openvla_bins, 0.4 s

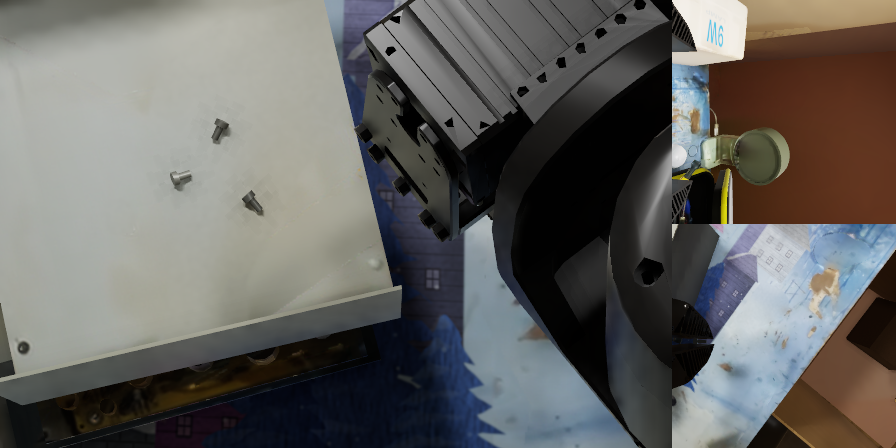R 69 -8 771, 4 18 98, 59 79 -17, 4. L -241 -180 693, 10 -90 44, 100 8 -6, 94. Camera 854, -4 -17 -98

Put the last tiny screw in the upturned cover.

90 118 115 128 122 97 0 128 128 128 128 128 128 255
